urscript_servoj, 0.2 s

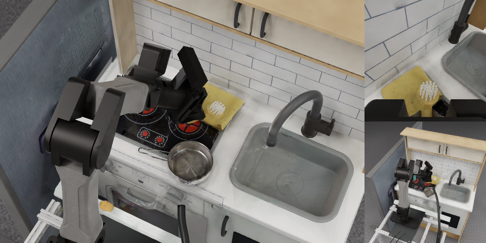R joints 6 105 56 0 41 34, 416 -51 40, 56 -60 -58, -71 -70 4, 16. Camera -288 -357 1234, 48 23 -85, 44 -90 0
servoj([0.0994, 1.8339, 0.9721, 0.0008, 0.7107, 0.5946])
rq_move(200)

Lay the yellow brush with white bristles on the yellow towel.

servoj([0.0355, 1.8930, 1.0395, 0.1485, 0.5487, 0.3960])
rq_move(255)
